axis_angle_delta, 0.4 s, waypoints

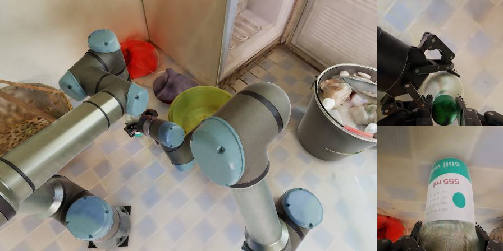R 398 236 100, 58 57 -58, -70 71 0, 67. L 393 230 195, 1 0 -100, 22 97 0, 31. Camera -120 28 918, 50 -2 -86, -4 -100 0

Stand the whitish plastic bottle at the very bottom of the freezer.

right position: 0.0 0.0 0.0; rotation: -0.73 0.36 0.58 0.1; gripper: 2.7
left position: 0.0 0.0 -0.6; rotation: 0.03 0.10 0.99 4.7; gripper: 0.0
